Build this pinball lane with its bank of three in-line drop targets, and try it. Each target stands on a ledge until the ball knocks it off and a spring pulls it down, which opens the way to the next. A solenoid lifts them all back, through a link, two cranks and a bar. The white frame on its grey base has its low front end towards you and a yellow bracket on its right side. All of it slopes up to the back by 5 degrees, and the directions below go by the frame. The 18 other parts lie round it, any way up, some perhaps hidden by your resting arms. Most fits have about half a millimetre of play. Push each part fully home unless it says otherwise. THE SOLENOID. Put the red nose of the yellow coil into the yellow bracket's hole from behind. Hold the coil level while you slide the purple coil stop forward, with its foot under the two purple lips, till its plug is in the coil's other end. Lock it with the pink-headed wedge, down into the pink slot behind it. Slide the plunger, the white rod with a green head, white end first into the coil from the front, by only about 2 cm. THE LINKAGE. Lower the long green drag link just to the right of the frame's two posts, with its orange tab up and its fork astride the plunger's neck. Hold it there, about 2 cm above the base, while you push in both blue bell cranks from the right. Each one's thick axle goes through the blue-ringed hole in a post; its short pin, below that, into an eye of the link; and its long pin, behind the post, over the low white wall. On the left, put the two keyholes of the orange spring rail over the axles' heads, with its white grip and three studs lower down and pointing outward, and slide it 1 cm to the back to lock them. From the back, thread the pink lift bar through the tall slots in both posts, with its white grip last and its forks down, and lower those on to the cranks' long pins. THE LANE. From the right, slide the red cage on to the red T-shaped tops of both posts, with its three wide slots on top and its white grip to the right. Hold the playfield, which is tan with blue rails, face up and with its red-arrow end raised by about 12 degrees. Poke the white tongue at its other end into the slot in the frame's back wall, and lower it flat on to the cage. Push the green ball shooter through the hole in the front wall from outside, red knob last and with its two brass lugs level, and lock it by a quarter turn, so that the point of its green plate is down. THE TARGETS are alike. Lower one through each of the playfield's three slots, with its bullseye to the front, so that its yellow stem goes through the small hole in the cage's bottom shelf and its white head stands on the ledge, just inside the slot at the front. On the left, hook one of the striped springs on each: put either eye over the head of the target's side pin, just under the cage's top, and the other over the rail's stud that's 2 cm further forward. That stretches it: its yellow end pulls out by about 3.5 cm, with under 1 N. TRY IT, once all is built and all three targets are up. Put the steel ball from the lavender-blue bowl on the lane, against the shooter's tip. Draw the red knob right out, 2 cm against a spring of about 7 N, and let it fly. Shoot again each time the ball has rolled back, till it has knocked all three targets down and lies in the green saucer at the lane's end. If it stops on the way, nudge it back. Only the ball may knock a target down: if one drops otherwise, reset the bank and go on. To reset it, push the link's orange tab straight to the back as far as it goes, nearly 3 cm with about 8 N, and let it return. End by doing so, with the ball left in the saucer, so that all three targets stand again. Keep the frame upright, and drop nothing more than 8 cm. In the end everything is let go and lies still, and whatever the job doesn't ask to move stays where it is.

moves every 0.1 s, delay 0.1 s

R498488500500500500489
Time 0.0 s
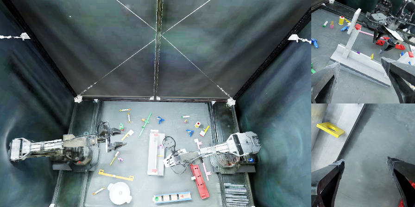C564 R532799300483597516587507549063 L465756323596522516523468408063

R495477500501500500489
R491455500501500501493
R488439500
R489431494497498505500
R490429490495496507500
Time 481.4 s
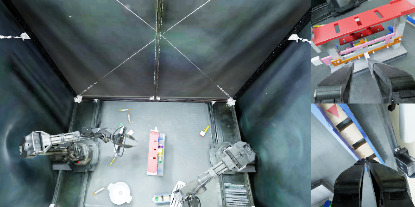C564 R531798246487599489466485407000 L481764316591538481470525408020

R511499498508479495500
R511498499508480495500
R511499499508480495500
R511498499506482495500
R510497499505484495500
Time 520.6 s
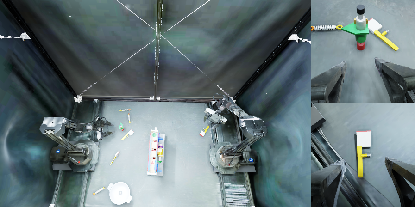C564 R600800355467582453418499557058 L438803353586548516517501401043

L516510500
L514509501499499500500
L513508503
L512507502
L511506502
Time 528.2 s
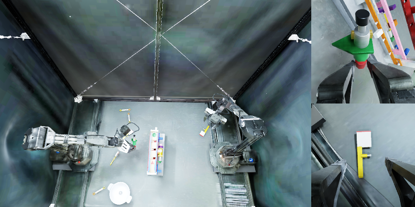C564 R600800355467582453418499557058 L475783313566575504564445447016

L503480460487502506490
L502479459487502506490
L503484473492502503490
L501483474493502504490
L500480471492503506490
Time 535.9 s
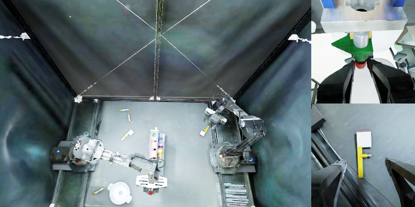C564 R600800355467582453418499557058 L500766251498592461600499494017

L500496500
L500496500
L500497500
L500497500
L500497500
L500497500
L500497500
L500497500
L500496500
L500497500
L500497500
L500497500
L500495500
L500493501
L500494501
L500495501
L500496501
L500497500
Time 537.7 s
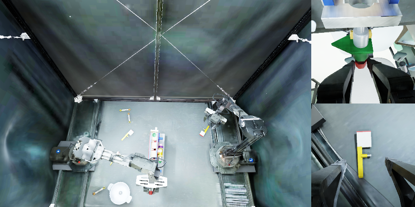C564 R600800355467582453418499557058 L500765251499592461600499494017

L500497500
L500497500
L500497500
L500497500
L500497500
L499497500
L499497500
L499497500
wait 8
L500503500
L500505501
L500505501
L499503501
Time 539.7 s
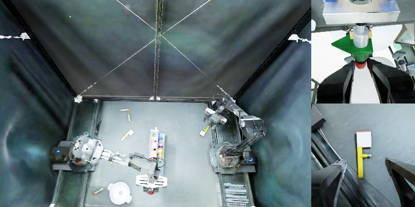C564 R600800355467582453418499557058 L500764251499592460600498494017

L499503501
L499503501
L499504501
L499504501
L499504501
L499503501
L499503501
L499503501
L499503501
L499503501
L499503501
L499503501
L499503501
L500502501
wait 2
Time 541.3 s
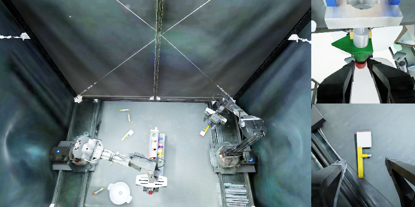C564 R600800355467582453418499557058 L500764251499592461600499494017

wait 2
L500500502
L500500505
L501501508
L500500509
L500499509
L499498509
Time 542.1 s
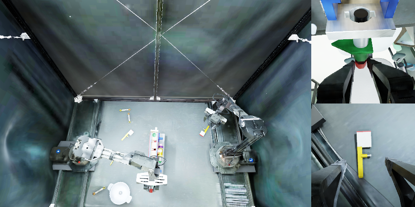C564 R600800355467582453418499557058 L500765254499592461600498494017

L499499505
L499499502
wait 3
L499499502
L499499504
L499499507
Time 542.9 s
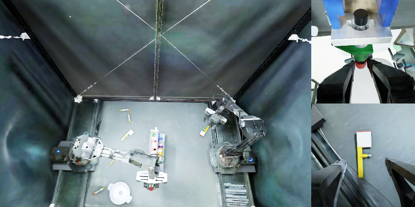C564 R600800355467582453418499557058 L500764256499592460600498494017

L500500508
L500500508
L500500507
L500500507
L500500507
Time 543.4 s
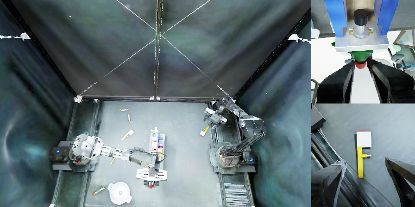C564 R600800355467582453418499557058 L500764259499592460600498494017

L500500507
L500500508
L499500506
L499501503
L500501503
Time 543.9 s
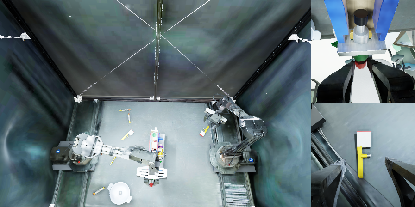C564 R600800355467582453418499557058 L500764260499592460600498494017

L500501503
L500501503
L500501503
L500501503
L500501503
L500501503
L500501503
L500501503
L500501503
L500501503
L500501503
L500501503
L500501503500499497490
L500501502500500495490
L500501502500500492490
L500501501500500490490
L500501502501500488490
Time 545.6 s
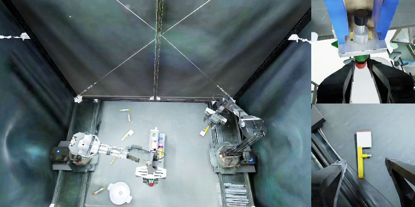C564 R600800355467582453418499557058 L500764260506591459599491493017

L500501502501501487490
L500501501500501487490
L500501502500500487490
L500501502500500487490
L500501502500501487490
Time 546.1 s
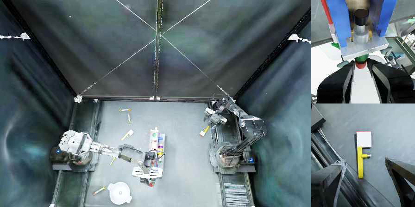C564 R600800355467582453418499557058 L500764260523588458595471492017

L500501502500501488490
L500501502500500488490
L500501501500500487490
L500501502499500487490
L500502502499501487490
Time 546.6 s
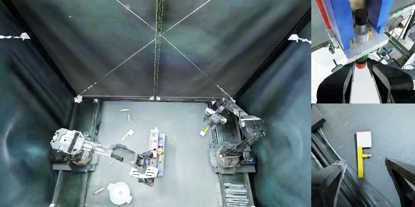C564 R600800355467582453418499557058 L500764260540581457588452491017

L501502501500501487490
L501501502500500488490
L501502502500500488490
L501502502500500487490
L501501502499500487490
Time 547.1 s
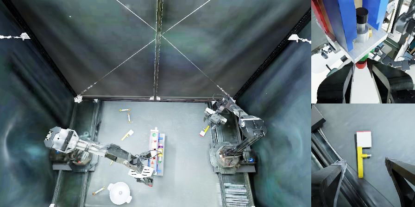C564 R600800355467582453418499557058 L501764260555570455575435490016

L501502502499500488490
L501502502499500488490
L501502502500500489490
L501502502500500490490
L502501502500500492490
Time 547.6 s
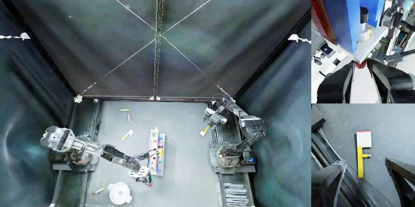C564 R600800355467582453418499557058 L501764260565560453563423490016

L501502502500500493490
L501502502500500494490
L501502502500499494490
L502501502500499494490
L501502502500499495490
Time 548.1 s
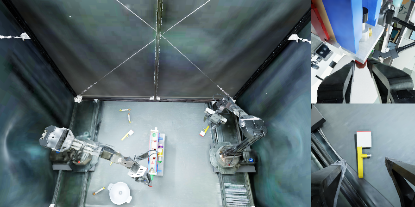C564 R600800355467582453418499557058 L501764260571552452555417489016

L502502502500499495490
L502502502500499496490
L502502502500499496490
L502502502500499496490
L501502502500499496490
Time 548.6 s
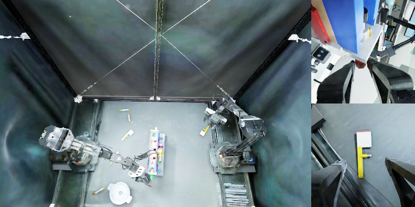C564 R600800355467582453418499557058 L501764260574547452548413489017

L501502502500499496490
L502502503500499496490
L501502502500499496490
L502501502500499496490
L502502502499499496490
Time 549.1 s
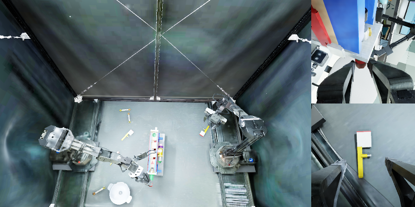C564 R600800355467582453418499557058 L501764260577541451542410489017

L502501503499500495490
L502502502499500495490
L503502503499499495490
L503502502499499494490
L504502503499500492490
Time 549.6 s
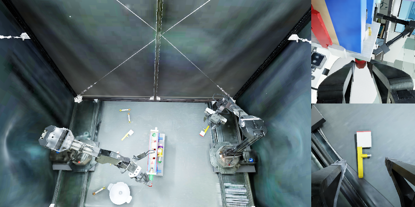C564 R600800355467582453418499557058 L501764260580535451534407489017

L504501503499500491490
L504502502499500490490
L504501502499500488490
L504501502499500487490
L504501503499501487490
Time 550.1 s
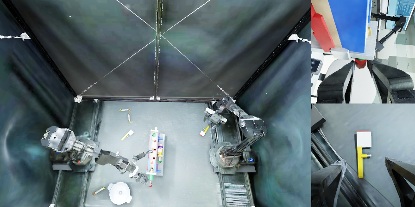C564 R600800355467582453418499557058 L501764260584523450520403489017

L504501502499501489490
L504502502499500490490
L504501502499500492490
L504502503499500493490
L504501502499500496490
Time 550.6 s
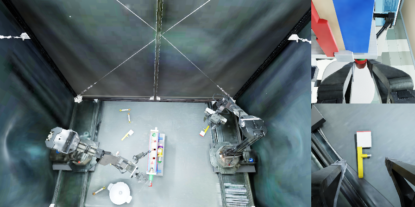C564 R600800355467582453418499557058 L501764260585510448506401490016

L504501502
L504501502
L504501502
L504501502
L504501502
L504501502
L504501502
L504501502
L504501502
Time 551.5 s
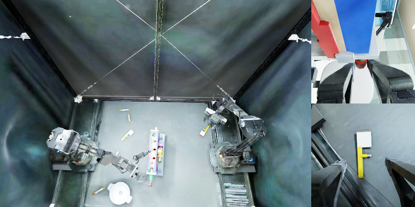C564 R600800355467582453418499557058 L501764260585508448504400491016

L503502502
L503502502
L502502502
L500501500501499500514
L497500498501499500513
L497500498500499501510
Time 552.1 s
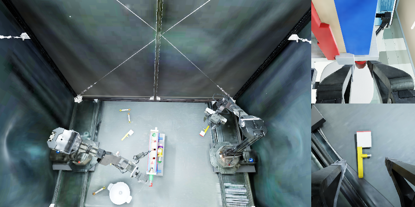C564 R600800355467582453418499557058 L502764261586507449502400491022

L495500494
L494503493
L494503492
L494504492501503501500
L494503492501503501500
L494504492501502502500
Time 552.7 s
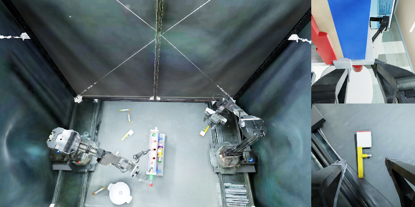C564 R600800355467582453418499557058 L502763262587506450502400492028

L494504493
L494504493
L494504491501503501500
L494504491501503501500
L494504491501503501500
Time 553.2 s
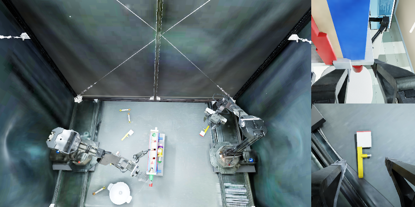C564 R600800355467582453418499557058 L502763262587506451502400492028

L494505492501503502500
L494504492501502502500
L494505492
L495504492
L494504491501503501500
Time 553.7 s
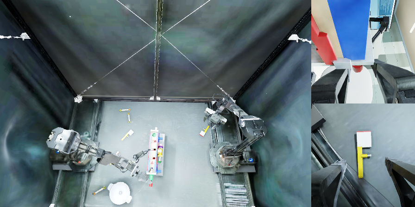C564 R600800355467582453418499557058 L503763263587506451502400492028

L494504491501503501500
L494504491501503501500
L494504491501503501500
L494504492501503501500
R497505496501500498500 L489505494501503502500
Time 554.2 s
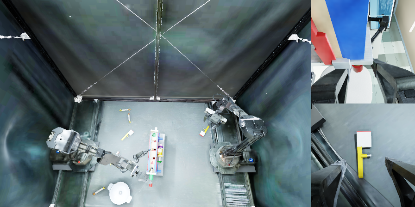C564 R600800355467582453418499557058 L502763262587506451502400492028

R494511492502499496500 L485504497501502502500
R494509493502499497500 L481503501
R497504496 L479503502
L481503502
L484505500501502502500
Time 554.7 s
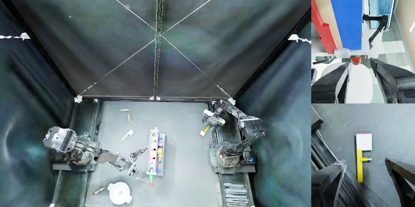C564 R598803353469583454417501556058 L498762265587506451502400491028

L486506498501503502500
L487506498501502502500
L487506498500502502500
L487506497500502502500
L488506498501502502500
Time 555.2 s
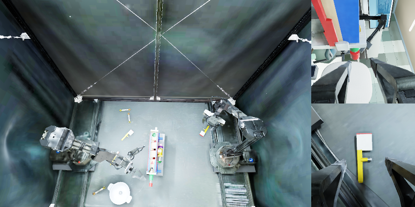C564 R598803353469584454418501557058 L494762267587505451501400491028

L488506497501503502500
L490506496501502503500
L492507495500502503500
L493508494500502503500
L494508493500502503500
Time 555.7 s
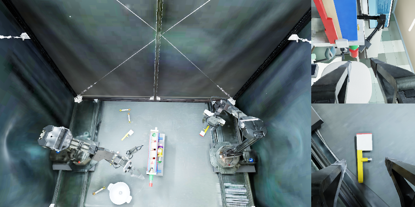C564 R598803353469584454418501557058 L493761268587505450501400491028

L494508493501502503500
L494508493501502503500
L494508493501503503500
L494507493501503502500
L494507494500502502500
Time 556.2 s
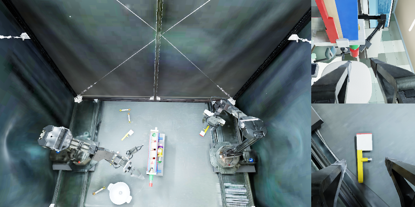C564 R598803353469584454418501557058 L493761268587505450501400491028

L495507494
L494508493501502503500
L494509493501502503500
L494508493501502503500
L494507493501502502500
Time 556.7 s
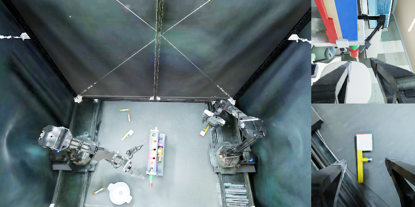C564 R598803353469584454417501556058 L493761268587505451501400492028

L494508493501502503500
L494507492501503502500
L494507492501503502500
R497508496 L494507492501503502500
R494514493 L494508493501502503500
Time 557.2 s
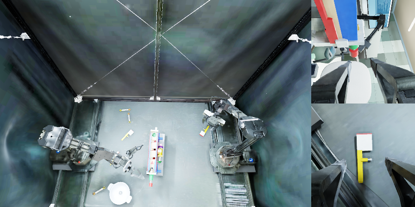C564 R598803353469584455418501557058 L493761268587505450501400492028

R494513493 L494508493501502503500
R495513494 L494508493501502503500
R496513494 L494507493501502502500
R496512494499500500500 L494507493501502503500
R497510495 L494507492501503502500
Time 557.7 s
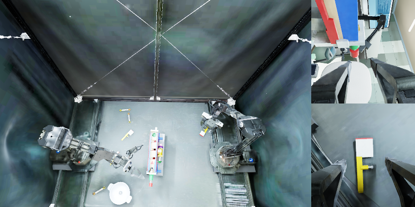C564 R596808350469584455418501557058 L493761268587505451501400491028

R497509495 L494508492501503502500
R497509495 L494507492501503502500
R497508496 L494509493501502503500
R498507496 L494508493501502503500
R498507496 L495508493501502503500
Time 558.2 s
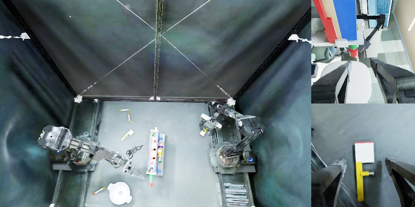C564 R595811349470584455418501558058 L493761268587505450501400491028

R498507496 L494508493501502503500
R498506497 L494508493501502503500
R499504498 L494507493500502502500
R500502499 L494507492500503502500
R500502498 L494507492501503502500
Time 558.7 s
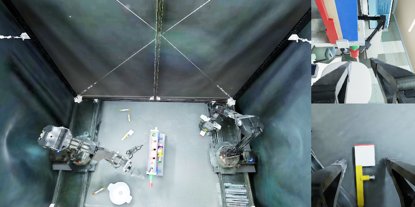C564 R594813348469584455418501558058 L493761268587505451501400492028

R500502498 L494509493501502503500
L494509493501502503500
L494509493501502503500
L494509492501503503500
L494509492501503503500
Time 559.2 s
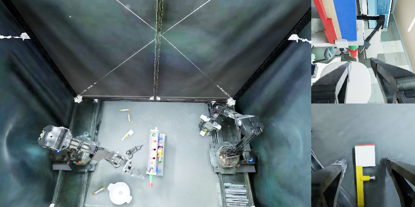C564 R594813348469584454418501557058 L493761268587505451501400492028

L494509493501502503500
L495508494501502503500
L495508493501502503500
L494508492501502503500
L494507493501502503500
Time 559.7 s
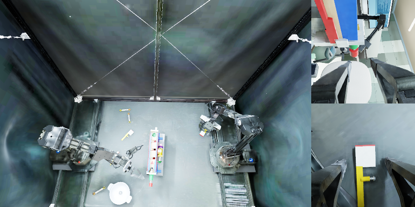C564 R594813347470584454418501557058 L493761268587505451501400492028

R500500500500500500460 L494507493501503502500
R500500501500500500460 L494507492501503502500
R500500500500500500460 L494507492500502502500
R500500500500500500472 L495508493500502503500
R500500500500500500472 L494508492501502503500
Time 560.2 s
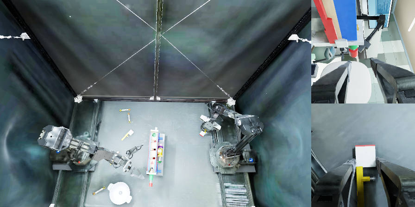C564 R594813347470583454418501557029 L493761268587505451501400492028

R500500500500500500472 L494509492501503503500
L494508492501503503500
L494508492501503503500
L495508493501502502500
L495507493501502502500
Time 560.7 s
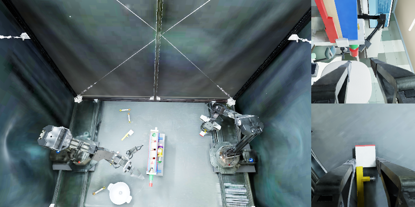C564 R594813347470583454418501557029 L493761268587505450501400491028

L495508493501502502500
L494508492501502503500
L494508492501502503500
L494508492501503503500
L494508492501503503500
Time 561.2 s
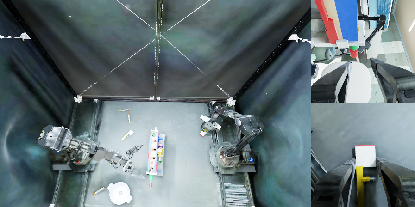C564 R594813347470583454418501557029 L493761268587505451501400491028

L494508492501503502500
L494507492500502502500
L495508493501502502500
L495509493501502503500
L494509492501503503500
